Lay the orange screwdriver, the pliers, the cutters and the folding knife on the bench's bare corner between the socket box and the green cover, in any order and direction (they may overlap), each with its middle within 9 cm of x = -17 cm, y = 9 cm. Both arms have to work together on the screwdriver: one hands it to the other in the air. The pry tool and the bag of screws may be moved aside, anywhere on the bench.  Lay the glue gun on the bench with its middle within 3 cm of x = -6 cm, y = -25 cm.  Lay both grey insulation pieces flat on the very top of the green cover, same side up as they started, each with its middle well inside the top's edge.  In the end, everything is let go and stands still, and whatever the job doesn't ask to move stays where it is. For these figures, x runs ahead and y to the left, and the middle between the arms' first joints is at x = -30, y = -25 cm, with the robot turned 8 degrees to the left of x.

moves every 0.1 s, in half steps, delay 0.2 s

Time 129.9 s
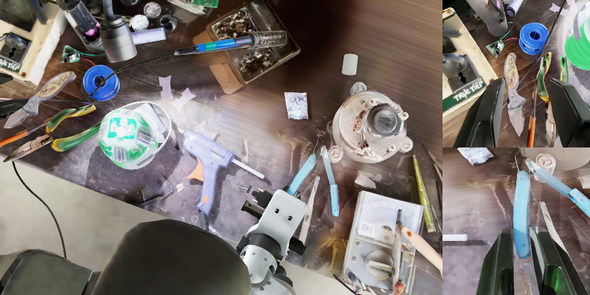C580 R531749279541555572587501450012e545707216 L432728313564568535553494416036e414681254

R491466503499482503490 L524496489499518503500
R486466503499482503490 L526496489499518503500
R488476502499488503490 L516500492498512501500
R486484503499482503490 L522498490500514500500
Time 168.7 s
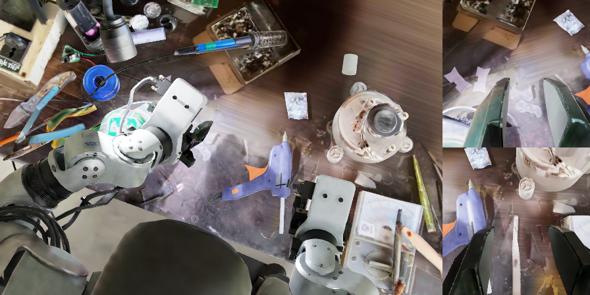C580 R540735277518575564596500473044e561692213 L498735305548574548580486441028e437705266

L509528495487460500500
L507526495489460498500
L505524496489460498500
L506522500490460495500
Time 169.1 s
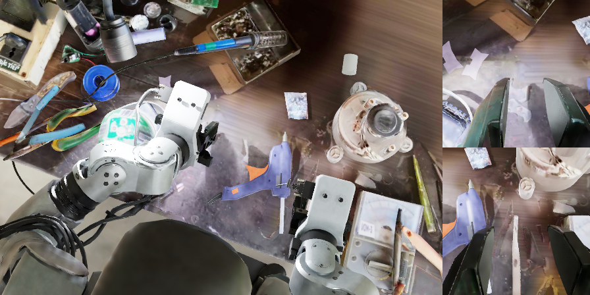C580 R540735277518575564596500473044e561692213 L499741305535578551592481466028e444711261

L508520504489460493500
L506520506489460493500e547516471
L504516511490460491500e546512475
L499514515492458490500
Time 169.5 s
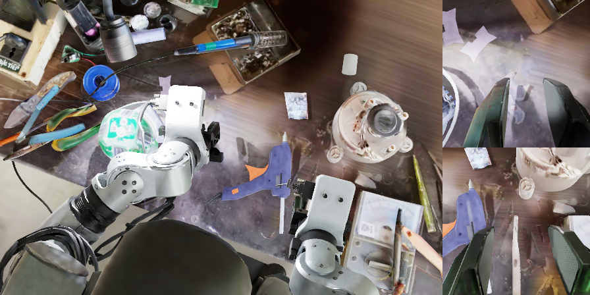C580 R540735277518575564596500473044e561692213 L499745305525582552597477489028e450713257

L498508524494460489500
L499506528493462487500
L505500521497476491500
L505494521499482492500
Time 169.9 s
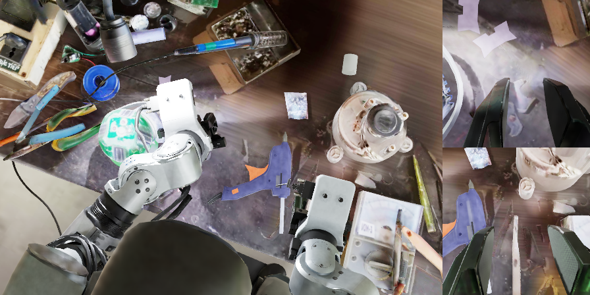C580 R540735277518575564596500473044e561692213 L496749308516584551594472517028e456715254

L505490526501486491500
L506488530500486489500
L509488531500486487500
L514488521500490489500
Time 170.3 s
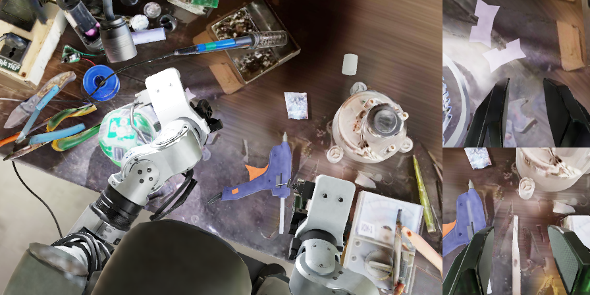C580 R540735277518575564596500473044e561692213 L494750313511585551590469532028e458715255

L509490518498498494500
L502490518496504499500
L501488521492508501500
L498490520492508503500
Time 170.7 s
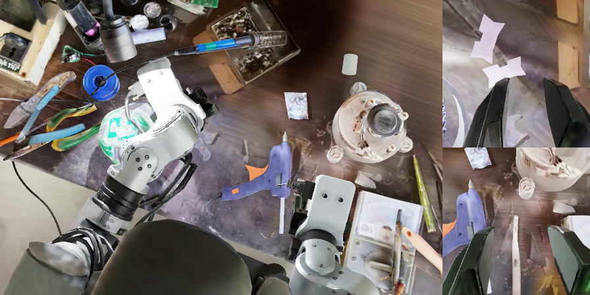C580 R540735277518575564596500473044e561692213 L492750318511586549586466539028e459714258

L502492516492508503500
L501494515494508502500
L508492510498508501500
L506494504495512504500
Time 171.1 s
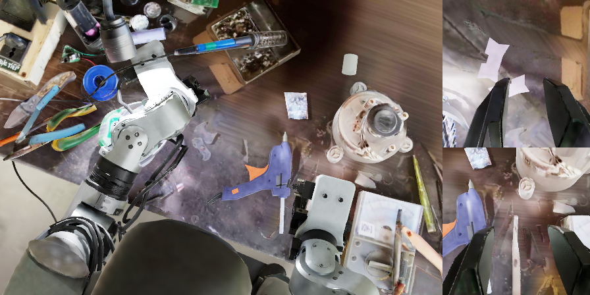C580 R540735277518575564596500473044e561692213 L489750321510589544587471540028e458713263

L503494503494516508500
L499494504493520511500
L503494503495520510500
L507494502496516508500
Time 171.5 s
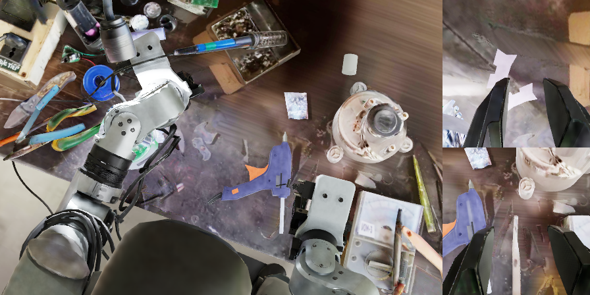C580 R540735277518575564596500473044e561692213 L486750322507592539590477537028e457711267

L506494500496516508500
L506494500497516510500
L504494501497518510500
L506494500499518509500
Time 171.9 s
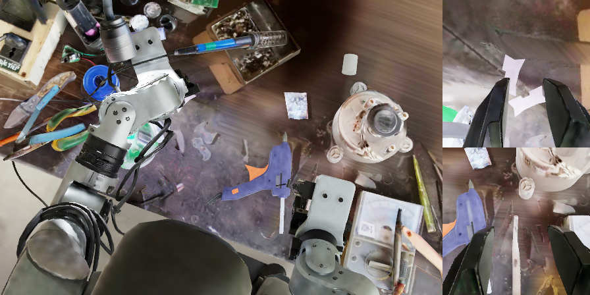C580 R540735277518575564596500473044e561692213 L484751322505594535593483532028e456710270

L508494499499518509500
L508494499499518509500
L508494499499518509500
L506496500500518511500
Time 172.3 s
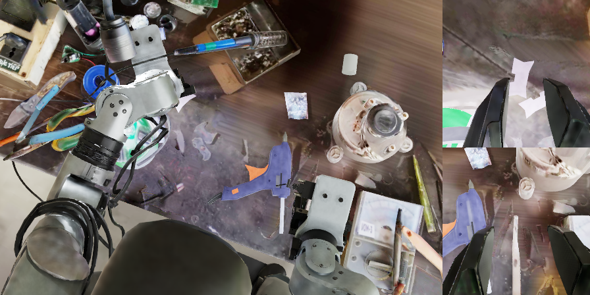C580 R540735277518575564596500473044e561692213 L482751322503595532596488527028e456709271

L506496500500518511500
L506494500500518511500
L506494500498518511500
L506494500499518509500
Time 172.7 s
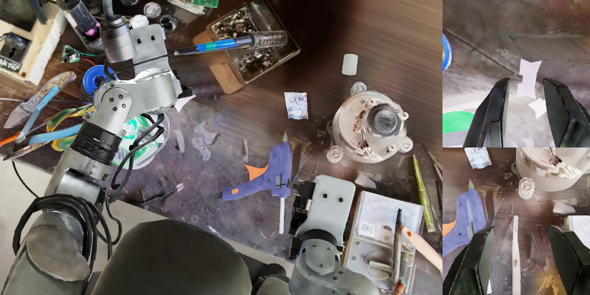C580 R540735277518575564596500473044e561692213 L481752322499595530598495520028e455708273

L509494501500514506500
L513494502503510503500
L516492503503508501500
L517492505504506501500
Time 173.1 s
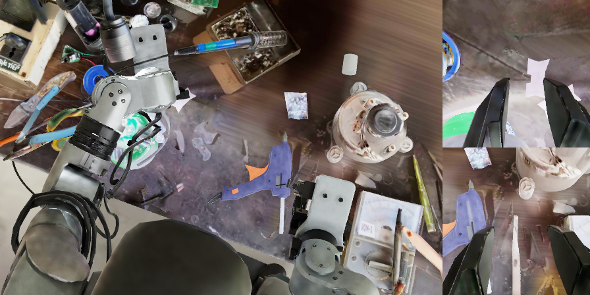C580 R540735277518575564596500473044e561692213 L479752321496596527599500514028e455707274

L517492505504506501500
L517490505504506501500
L516490503504506501500
L517490505504506501500
L517490505504506501500
L517490505504506499500
L517490505504506499500
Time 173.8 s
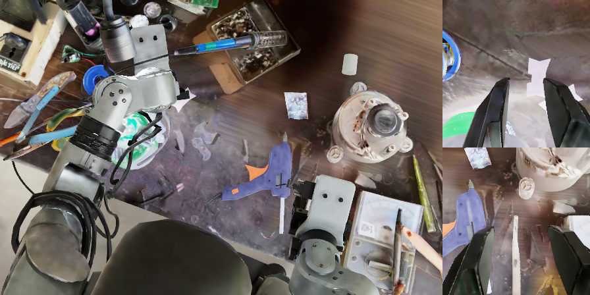C580 R540735277518575564596500473044e561692213 L479752321496596527599500514028e455707274

L517490505504506499500
L517490505504506501500
L517490505504506501500
L512494504504506501500
L511494502504506501500
L511494502504504501500
L511494502
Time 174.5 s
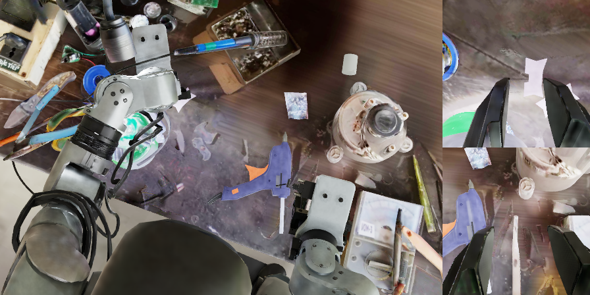C580 R540735277518575564596500473044e561692213 L480752321496596527599500514028e455707275

L510494503
L510494503
L510494503
L510494503
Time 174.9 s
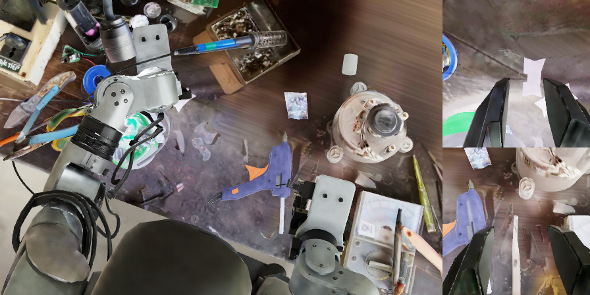C580 R540735277518575564596500473044e561692213 L480752321496596528599500514028e455707275

L510494503
L508494504
L505496502
hold
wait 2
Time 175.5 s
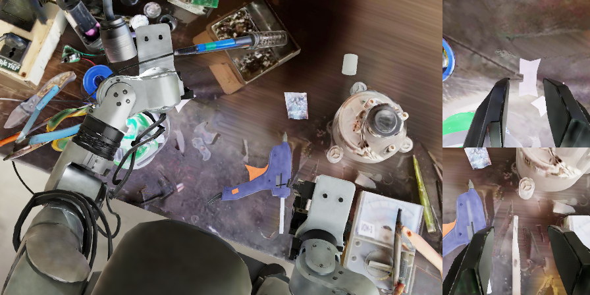C580 R540735277518575564596500473044e561692213 L481751322496596529599500512028e456707275

hold
L503504501500502500513
L501506504500502500513
L502510506500500500507
L500512506
L498510505
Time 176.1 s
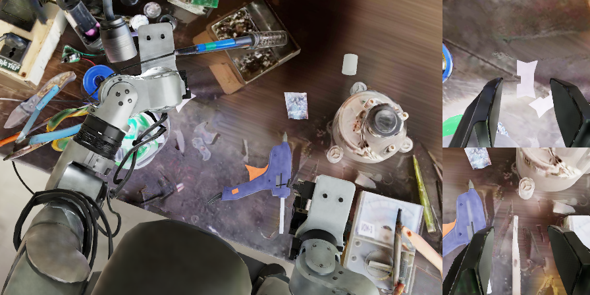C580 R540735277518575564596500473044e561692213 L482751322497595530599500511041e456706275

L499510503502498499500
L499510503
L498510501
L497510499
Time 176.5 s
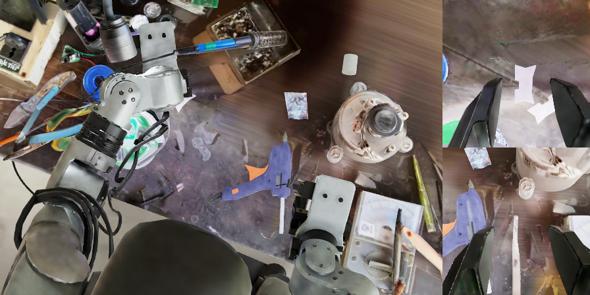C580 R540735277518575564596500473044e561692213 L482752323496595531599500512041e456706276

L497510497
L497510497
L497512497
L497512497
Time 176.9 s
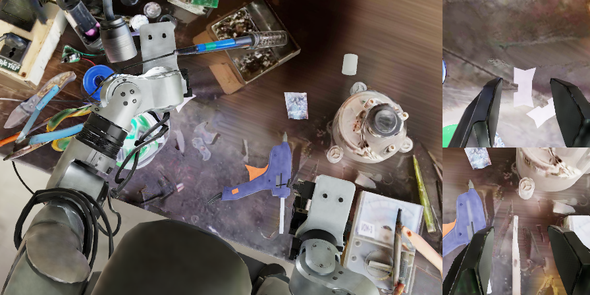C580 R540735277518575564596500473044e561692213 L482753324497595532599500512041e456706275

L497512497
L497510497
L497510497
L497510497
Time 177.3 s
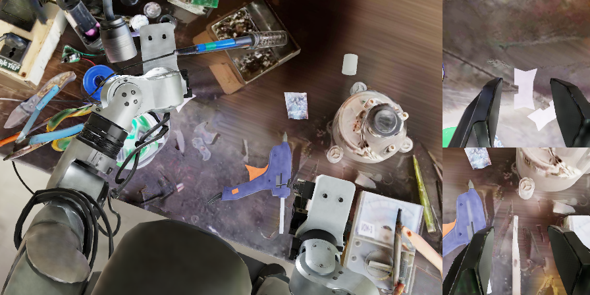C580 R540735277518575564596500473044e561692213 L482754324497595532599500512041e456706275

L499512496
L499512496
L500500500500500500500
L500500500
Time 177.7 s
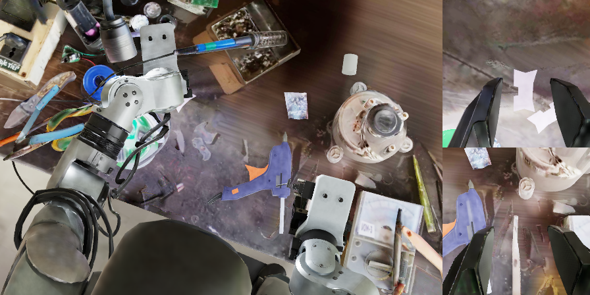C580 R540735277518575564596500473044e561692213 L482755324497595532599499512041e456706275

hold
hold
hold
hold
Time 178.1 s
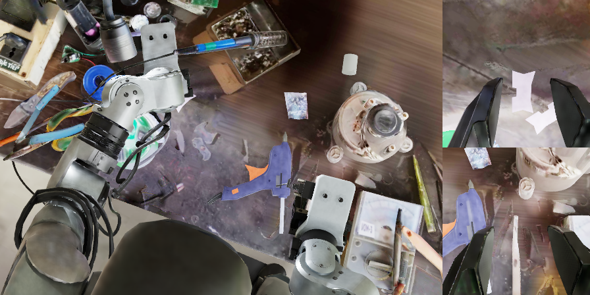C580 R540735277518575564596500473044e561692213 L482755324497595532599499512041e456706276

L499504498500500500495
L500504500500500500495
L500504500500500500490
L497504499500500500490
L497504499500498500490
L497504497500498500490
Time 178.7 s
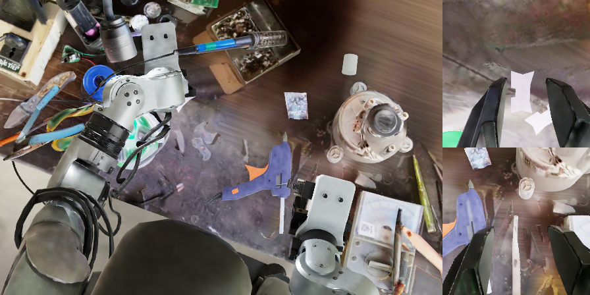C580 R540735277518575564596500473044e561692213 L483755324497595532599499511029e457706276

L497504497498500501490
L497504497498500501490
L497504497498500501491
L497504497498500501495
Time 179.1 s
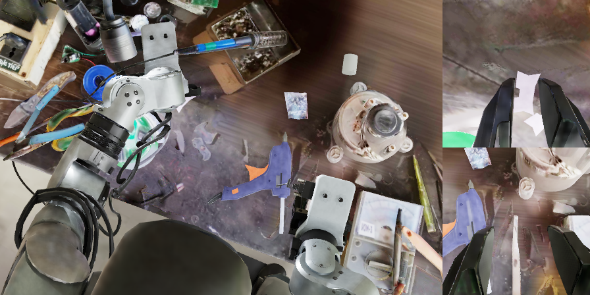C580 R540735277518575564596500473044e561692213 L483755324497595533599499512019e457706276

L497504497498500501495
L497504497500500500495
L497504497500500500505
L497504497
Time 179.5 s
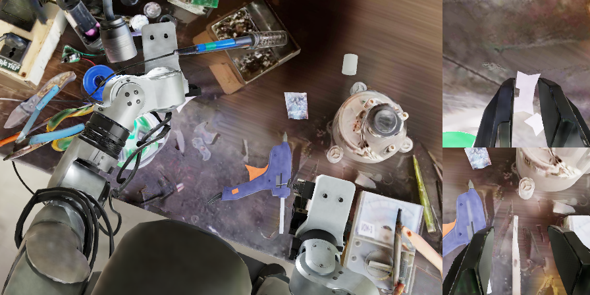C580 R540735277518575564596500473044e561692213 L483755324497595533599499511019e457706276

L495504498
L495504498
L497504497
L495504498
L495504498
L497504497
L495504498
L495504498
L497504497
L497504497
L497504497
L497504497
L495504498
L495504498
L497504497
L497504497
L497504497
L497502497
L497502497
L502492487495488498500
L507480476492478494500
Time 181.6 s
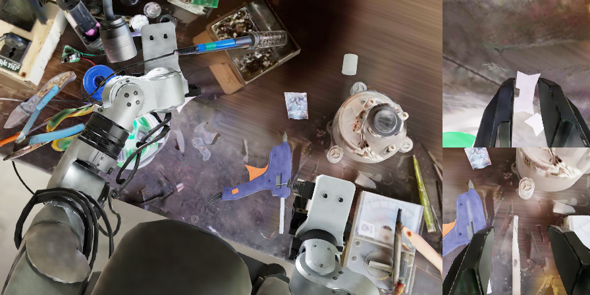C580 R540735277518575564596500473044e561692213 L483755324498594533599498512019e457706275

L517478475490472489500
L524478483493470487500
L526486484493470487500
L526490484496474489500
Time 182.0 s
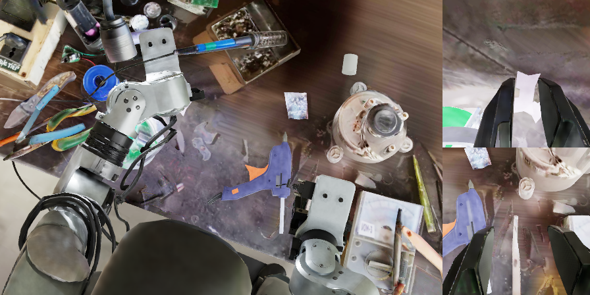C580 R540735277518575564596500473044e561692213 L485753320497596527597496525019e459708272

L524492485498478488500
L524492483499480490500
L526492484499480490500
L519492489500484494500
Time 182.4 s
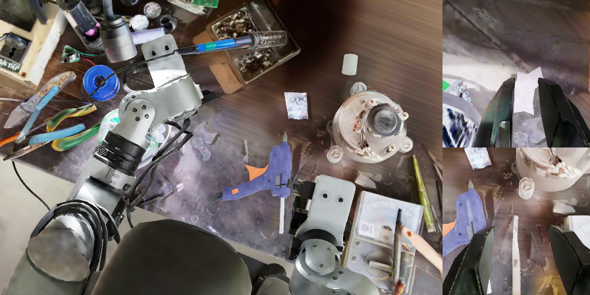C580 R540735277518575564596500473044e561692213 L489752316500597523592491538019e462710269

L516492486505494496500
L514494480508504499500
L519492476510510499500
L524490477510514499500
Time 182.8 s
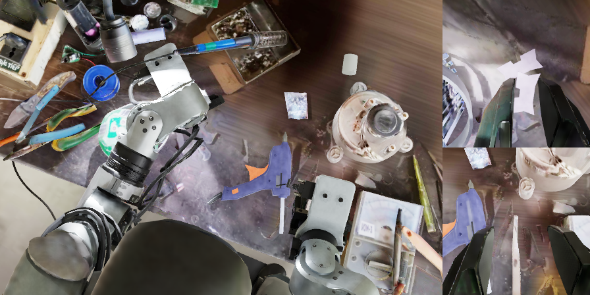C580 R540735277518575564596500473044e561692213 L492752313501597524589488544019e464711266

L526490476512514498500
L519492483510510499500e510506475
L519492481513518500500e505508471
L515494478516526503500
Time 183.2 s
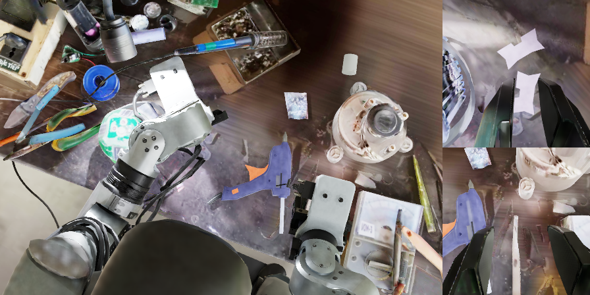C580 R540735277518575564596500473044e561692213 L494751308502596529592486538019e463713261

L510494480517528505500
L515490476518534502500
L516490473520540502500
L518490472520546502500
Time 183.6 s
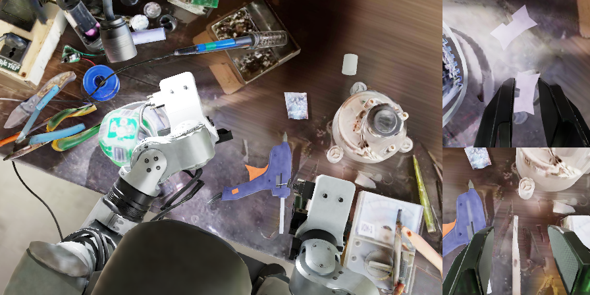C580 R540735277518575564596500473044e561692213 L495751304506593536596486523019e461714256

L520488474519548500500
L519486476515548499500e478500491
L519486476511548500500e480500497
L515486482509548501500
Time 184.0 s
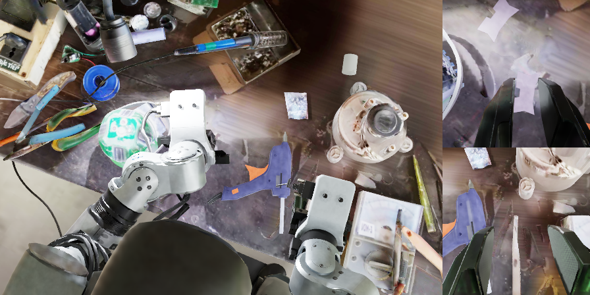C580 R540735277518575564596500473044e561692213 L497750301513589543599486498019e456715254

L513486483506550500500
L515484482504550499500
L517482483502550499500
L516482486501550502500
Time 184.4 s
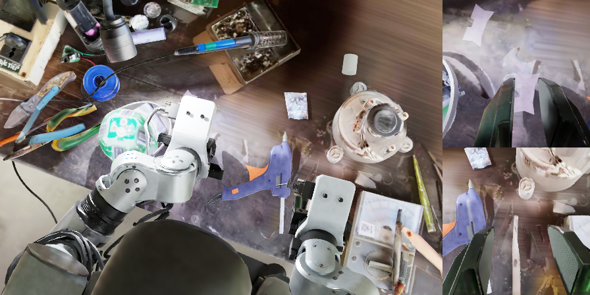C580 R540735277518575564596500473044e561692213 L498747298525587542593489466019e451714257

L513484489501550504500
L511484488499550504500
L509484488498548505500
L505482490496548506500
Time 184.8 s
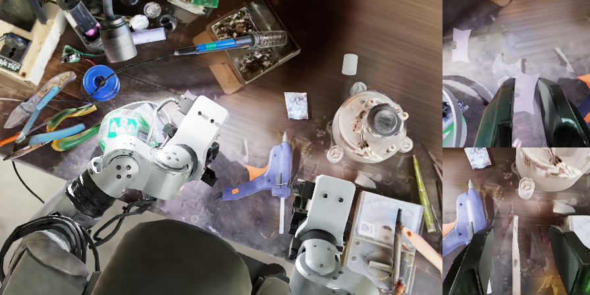C580 R540735277518575564596500473044e561692213 L500744297535587535579493439019e448711265

L501482491496548508500
L495480491496548508500e477454555
L492476490498548505500e472448554
L485470488496546506500
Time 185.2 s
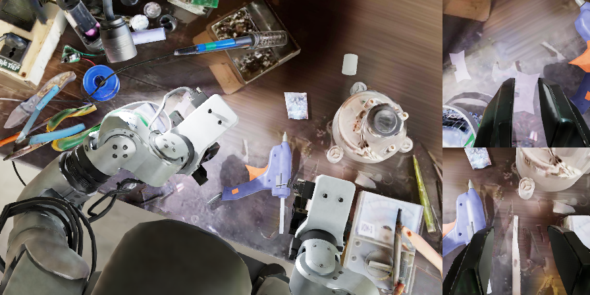C580 R540735277518575564596500473044e561692213 L501740297540588525558497418019e446705273

L488462485497548503500
L469448490498546505500
L455436493498546505500e454414533
L442428493496542506500e440398521
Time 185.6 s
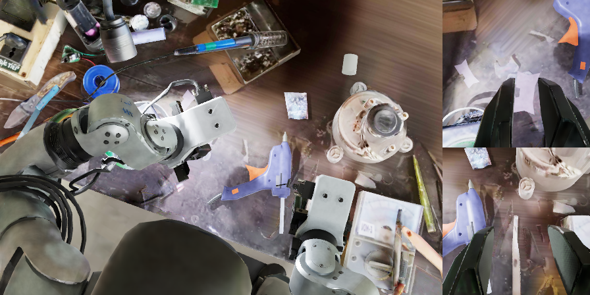C580 R540735277518575564596500473044e561692213 L497734296542590511532497405019e440694281

L439428490495538504500
L451444488494532502500
L459456498498526501500
L472474506500520500500
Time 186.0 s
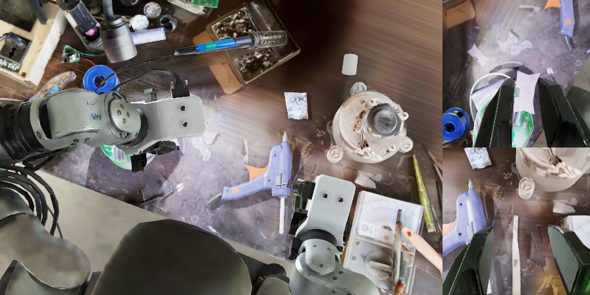C580 R540735277518575564596500473044e561692213 L486723295538592500511496401019e432680284

L476484511503514501500
L483490512504510499500
L486492514504508499500
L488496515504506499500
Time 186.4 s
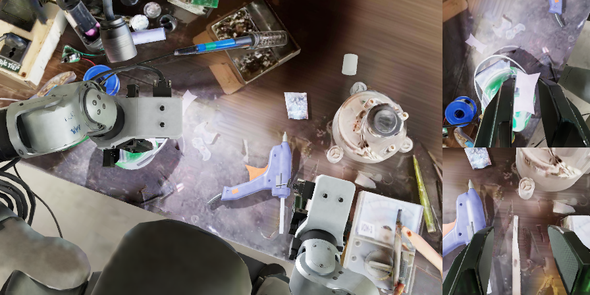C580 R540735277518575564596500473044e561692213 L479719294536593494499494400019e426671280

L489500517504504501500
L485502518504502501500
L485500518504502501500
L487500517
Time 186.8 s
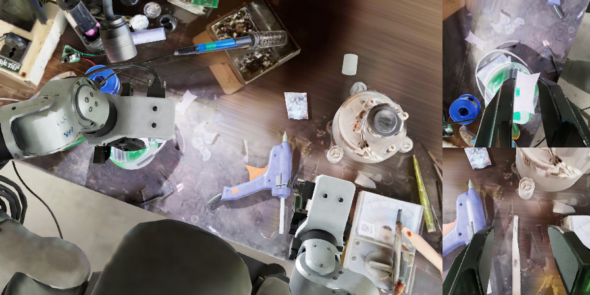C580 R540735277518575564596500473044e561692213 L477720294535593493494494400019e425669279

L491500518506502500500
L491500518
L491500518
L491500518
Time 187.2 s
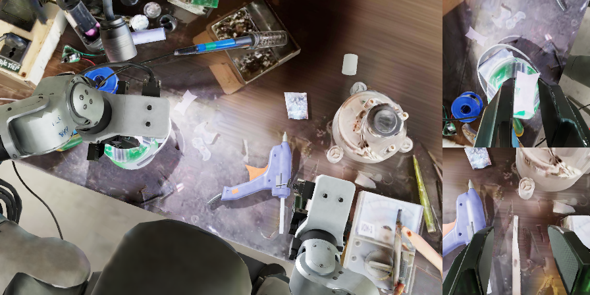C580 R540735277518575564596500473044e561692213 L475721295535594493492495400019e424668278

L491502518504500501500
L491500518
L491502518
L491502518
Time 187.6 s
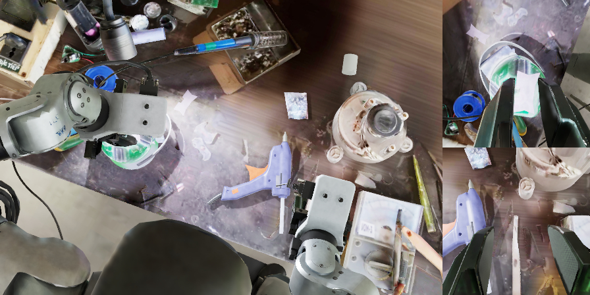C580 R540735277518575564596500473044e561692213 L474722296534594493490496401019e423668277

L491504518
L491502518
L493502517
L495498517
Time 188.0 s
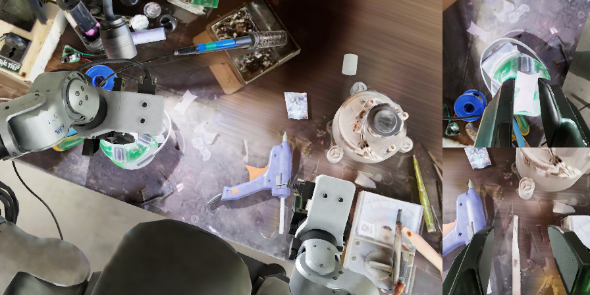C580 R540735277518575564596500473044e561692213 L473723297534594493490496401019e423668277

L496498514
L498496511
L498496511
L498496511
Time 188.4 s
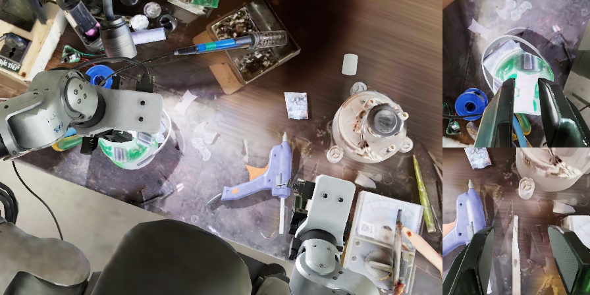C580 R540735277518575564596500473044e561692213 L473724298534594493490496401019e423668277

L498496511
L498496511
L498494511
L498494511
L498494511
L498494511
L498494511
L500496511
L501496508
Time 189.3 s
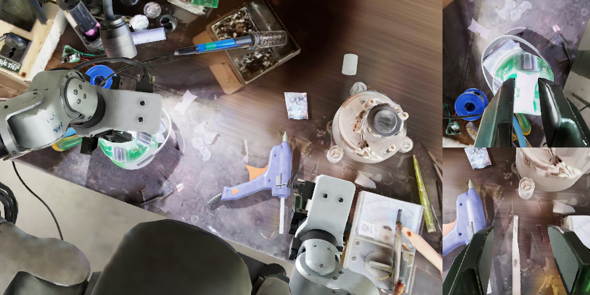C580 R540735277518575564596500473044e561692213 L473724298534594493490496401019e423668277

L499498504
hold
hold
hold
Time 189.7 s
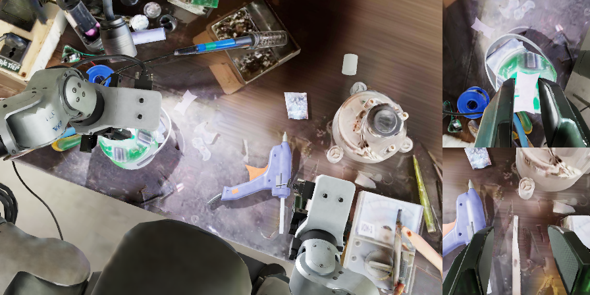C580 R540735277518575564596500473044e561692213 L473723299534594494491497400019e423668277

hold
L499502504500504500500
L498506505
L496510506500508500500
L498510501498506501500
L500506500
L499504498
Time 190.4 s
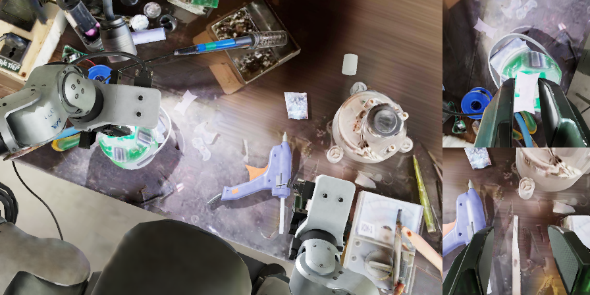C580 R540735277518575564596500473044e561692213 L472724300534594494488498401019e423668277

hold
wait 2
L499504498
L499506498
L502506499
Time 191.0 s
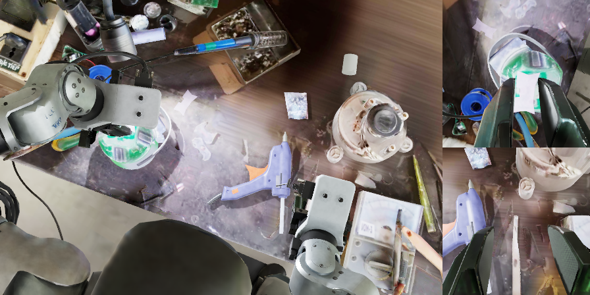C580 R540735277518575564596500473044e561692213 L472725300534594493488497401019e423668277

L502506499
L502506499
L500506500
L502506499
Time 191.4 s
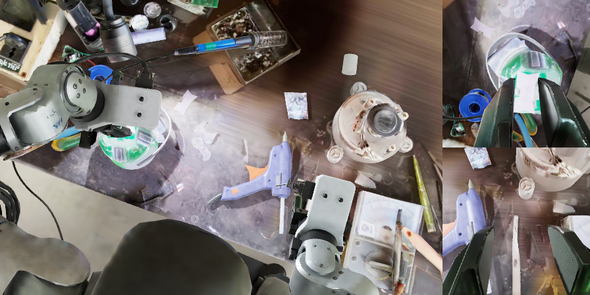C580 R540735277518575564596500473044e561692213 L472725300534594492487496401019e423669277

L502506499
L502506499
L500506500
L502506499
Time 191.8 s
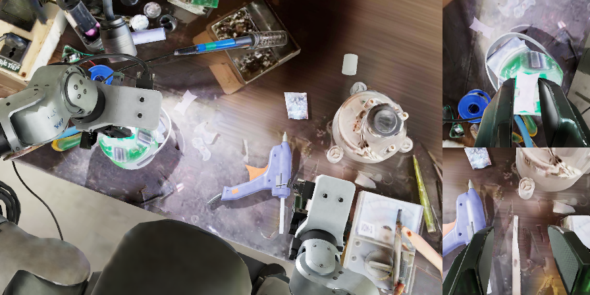C580 R540735277518575564596500473044e561692213 L472726300534594492488496401019e423669277

L502506499
L502508499
L502510499
L500500500
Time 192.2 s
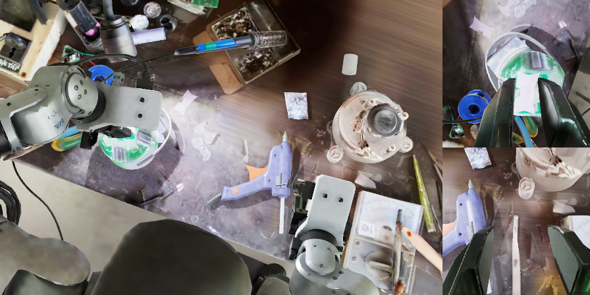C580 R540735277518575564596500473044e561692213 L472727300534594493487497401019e423670277

hold
hold
hold
L500498500500500500514
L500498500500500500511
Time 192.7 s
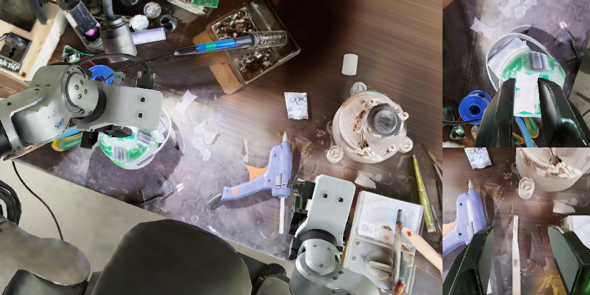C580 R540735277518575564596500473044e561692213 L472727300534594493487497401019e423670277

L500500500502500499506
hold
hold
hold
